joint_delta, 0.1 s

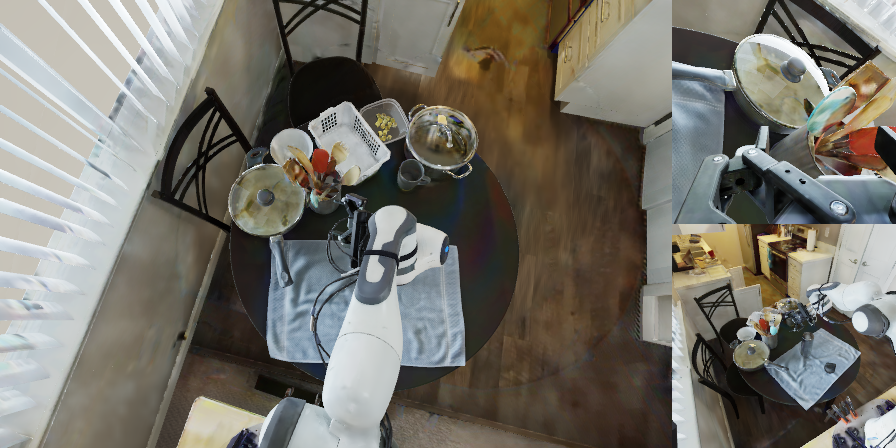R joints -4 46 -2 -84 67 114 21, 741 121 277, 16 83 -54, 85 17 50, 89. Camera 474 24 1228, 25 9 -96, 30 -95 -1

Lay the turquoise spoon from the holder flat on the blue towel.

R524534500554488539493500
